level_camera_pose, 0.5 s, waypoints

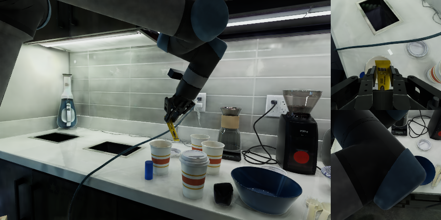R 25 88 618, -40 82 40, 77 7 63, 24. Camera 308, 0 10 100, 100 -3 0
R506522404460582540577507563024

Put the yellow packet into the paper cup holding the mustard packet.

R496539409457572555579500561000
